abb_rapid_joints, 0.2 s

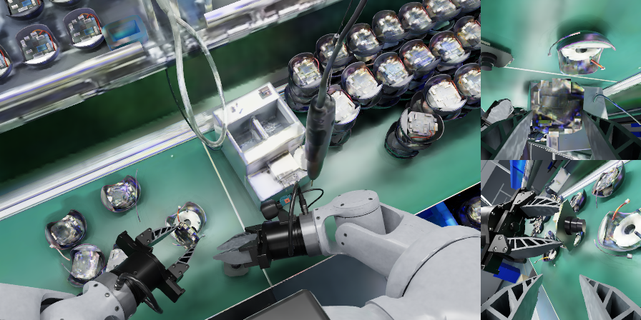R joints 47 48 -100 -122 58 28 33, 188 -22 94, 27 92 -28, 45 -38 -81, 33. L joints -20 -59 84 -136 117 32 -34, 241 25 107, 32 -76 -57, 93 37 4, 45. Camera 94 -15 802, 32 -15 -94, -43 -90 0
T_ROB_R: MoveAbsJ [47.4,48.1,-100.0,-122.1,58.1,28.3,32.9], vmax, fine, tool0;
T_ROB_R: g_MoveTo 32.9;
T_ROB_L: MoveAbsJ [-19.9,-59.2,84.4,-135.5,116.9,31.9,-33.9], vmax, fine, tool0;
T_ROB_L: g_MoveTo 45.2;

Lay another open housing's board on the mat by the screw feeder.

T_ROB_R: MoveAbsJ [47.9,51.0,-99.9,-120.2,64.4,31.2,33.4], vmax, fine, tool0;
T_ROB_R: g_MoveTo 32.8;
T_ROB_L: MoveAbsJ [-13.3,-53.6,86.3,-132.0,131.2,38.3,-39.4], vmax, fine, tool0;
T_ROB_L: g_MoveTo 35.2;
